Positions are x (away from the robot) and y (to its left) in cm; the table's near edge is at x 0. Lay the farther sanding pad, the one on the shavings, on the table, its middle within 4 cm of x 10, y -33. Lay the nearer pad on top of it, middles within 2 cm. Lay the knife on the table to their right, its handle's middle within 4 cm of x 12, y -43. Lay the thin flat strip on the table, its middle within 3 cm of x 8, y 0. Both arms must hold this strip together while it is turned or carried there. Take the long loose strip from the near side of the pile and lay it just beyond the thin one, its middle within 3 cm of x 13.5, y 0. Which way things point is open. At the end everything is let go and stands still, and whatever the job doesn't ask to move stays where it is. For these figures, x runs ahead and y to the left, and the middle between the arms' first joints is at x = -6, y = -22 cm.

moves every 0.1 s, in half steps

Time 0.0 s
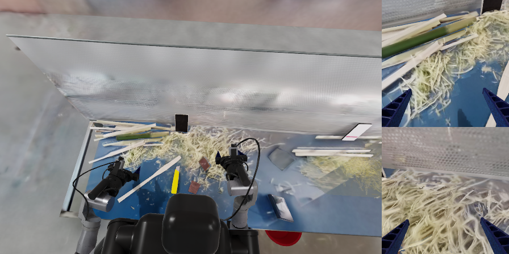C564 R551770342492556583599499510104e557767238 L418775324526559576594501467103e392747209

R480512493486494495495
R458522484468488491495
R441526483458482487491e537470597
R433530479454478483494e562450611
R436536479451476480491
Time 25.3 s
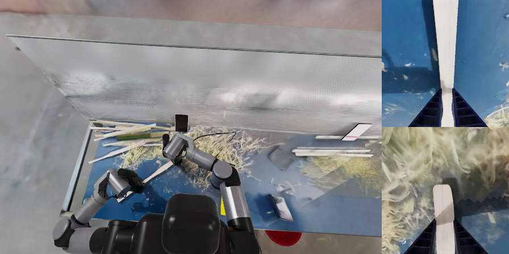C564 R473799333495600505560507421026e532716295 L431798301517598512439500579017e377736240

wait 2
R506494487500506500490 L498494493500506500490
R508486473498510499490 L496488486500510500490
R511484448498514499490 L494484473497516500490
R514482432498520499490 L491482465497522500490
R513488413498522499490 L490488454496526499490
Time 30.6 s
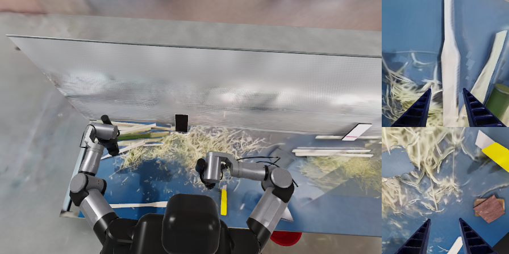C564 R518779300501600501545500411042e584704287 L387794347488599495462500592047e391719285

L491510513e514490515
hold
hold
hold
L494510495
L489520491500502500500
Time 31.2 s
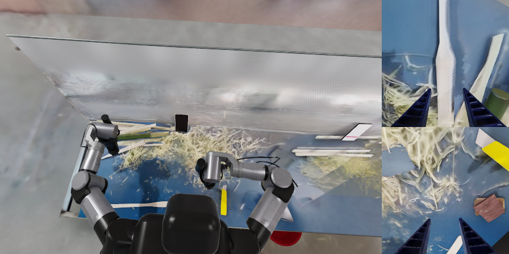C564 R517779300500600501545500411042e584704287 L385796348487599494462500592047e393719287

L488522489
L491520495
L496522499
L498518499
L500512497
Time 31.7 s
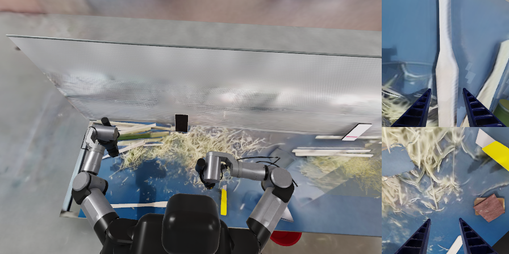C564 R517779300500600501545500411042e584704287 L384800347487599495462500593047e393721286

L498506499500500500464
L498504499500500500464
L498502499500500500478
L498502499500500500482
L498502499500500500482
L498502499500500500482
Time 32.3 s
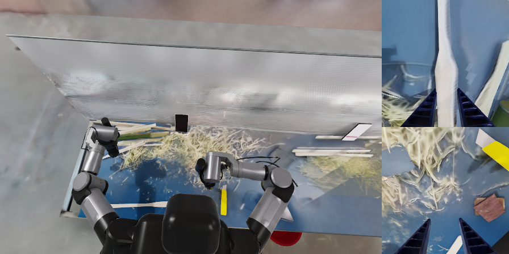C564 R517779300500600501545500411042e584704287 L384801347487599495462500593030e393721286

L498490499
L498478499
L500474500
L506472500
L505468497
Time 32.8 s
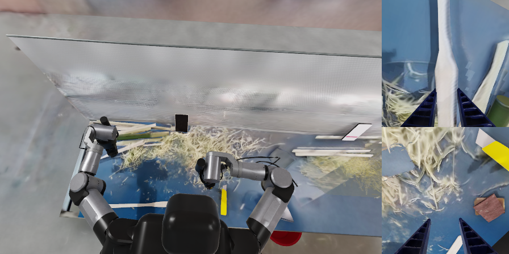C564 R517779300500600501545500411042e584704287 L384796346487599494462500593030e391719285

L504468495
L504472495
L504484498
L503494500e496488499
Le497488500
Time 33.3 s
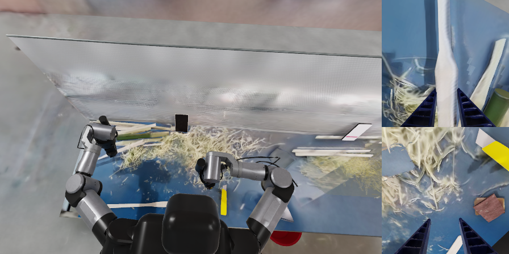C564 R517779300500600501545500411042e584704287 L385792345487599494462500593030e388717283

L499496502
L500496503
L500496503
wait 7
L520500477500504500490
L538500456500508500490
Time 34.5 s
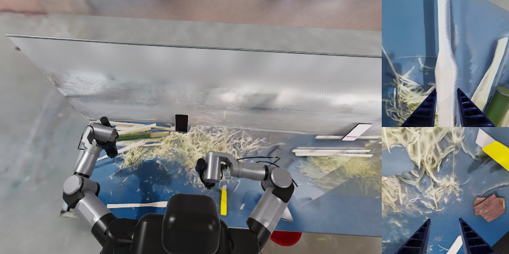C564 R517779300500600501545500411042e584704287 L386791343487599495462500593030e387716282

L565502429498514499490
L581502411500516500490
L586502402500520500490
L587500401498522499490
L587500404500520500490
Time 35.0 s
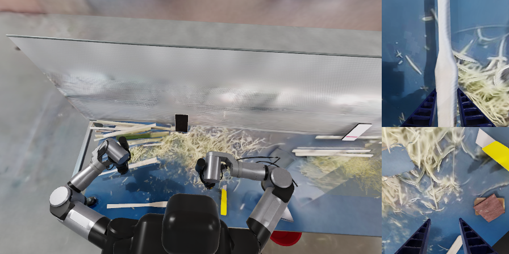C564 R517779300500600501545500411042e584704287 L405792321486599496474500597030e377715269

L587500404500518500490e488486484
L586500402500520500490e495492493
L586500402500520500490
L586500402500520500490
L587502401498520499490
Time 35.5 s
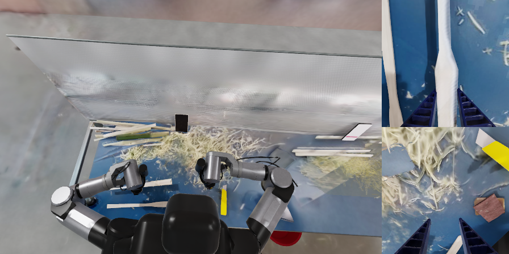C564 R517779300500600501545500411042e584704287 L430792294485599499490500600030e378717269

L568518426498516499490
L545536452500512500490e521522521
L520536475e511502515
L506528490
L501520498
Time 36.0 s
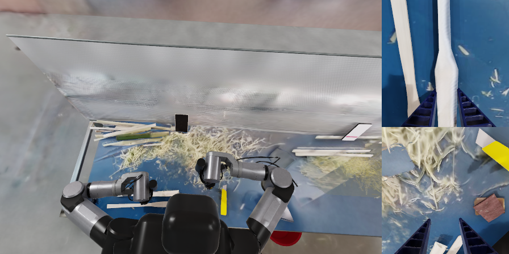C564 R517779300500600501545500411042e584704287 L438799285485599500497500600030e382722273

L501514498
L500508500500500500515e497488503
L500504500501500498515e499488504
L499500502500500500511
hold
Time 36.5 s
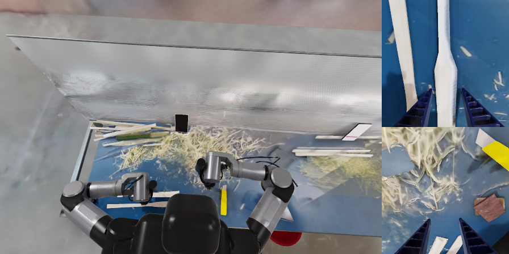C564 R517779300500600501545500411042e584704287 L437800285486599499496500600044e381721273

hold
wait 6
L500474500
L500448500
L476432530
L454428555
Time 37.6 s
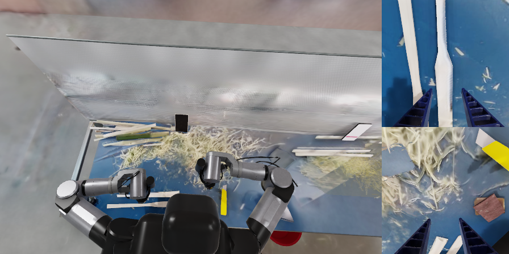C564 R517779300500600501545500411042e584704287 L434790288486599498498502600044e380714273

L449444567e473418479
L451462561e480438480
L462476544
L475484531
L488494514
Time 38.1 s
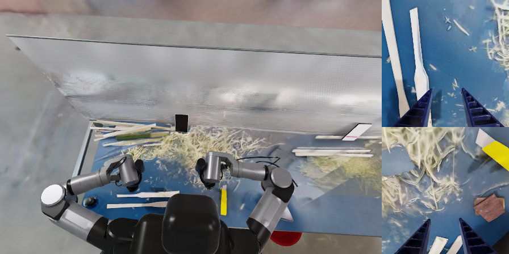C564 R517779300500600501545500411042e584704287 L425782299486599499497500600044e376702270

L496498505
hold
hold
hold
hold
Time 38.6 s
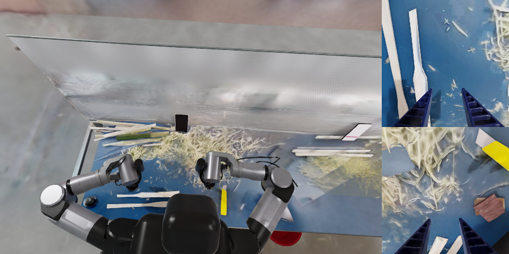C564 R517779300500600501545500411042e584704287 L425781299486599499497500600044e376702270

hold
hold
hold
hold
hold
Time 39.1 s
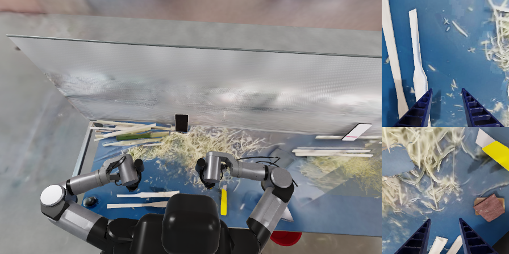C564 R517779300500600501545500411042e584704287 L425781299486599499497500600044e376702269

hold
hold
hold
hold
hold
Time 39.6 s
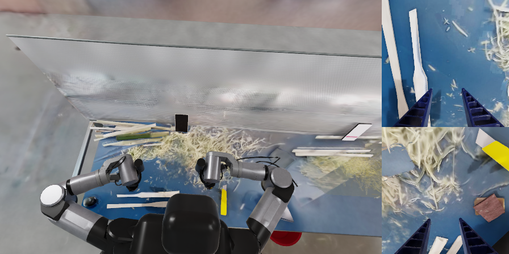C564 R517779300500600501545500411042e584704287 L425781299486599499497500600044e376702269

done
